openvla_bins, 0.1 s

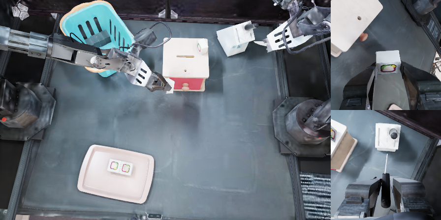R 310 -193 739, -17 -5 98, 91 -39 14, 12. L -2 -70 745, 77 24 58, 47 39 -79, 35. Camera 827, 1 -36 -93

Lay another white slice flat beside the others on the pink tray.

129 122 133 124 130 128 0 121 142 126 112 117 130 0
